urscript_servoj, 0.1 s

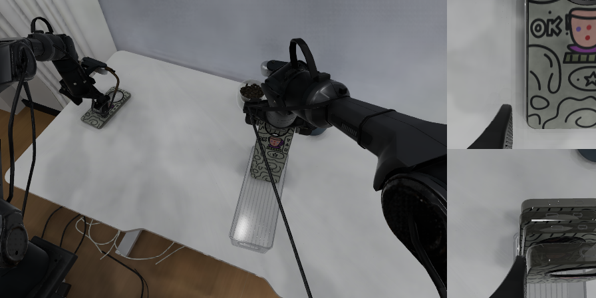R joints 40 126 -94 -23 43 49, 425 -20 220, 42 4 -91, 9 -100 0, 80. L joints 30 152 -113 -1 53 35, 431 532 53, 0 0 -100, -12 -99 0, 97. Camera 19 -41 713, 51 19 -84, 34 -94 0
servoj([0.6951, 2.1911, -1.6438, -0.4084, 0.7537, 0.8605]) # right
rq_move(49) # right
servoj([0.5240, 2.6472, -1.9648, -0.0258, 0.9258, 0.6177]) # left
rq_move(3) # left

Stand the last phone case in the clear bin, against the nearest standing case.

servoj([0.6972, 2.2621, -1.5583, -0.4781, 0.6134, 0.9637]) # right
rq_move(77) # right
servoj([0.5243, 2.7183, -1.9940, -0.0257, 0.8730, 0.6161]) # left
rq_move(0) # left
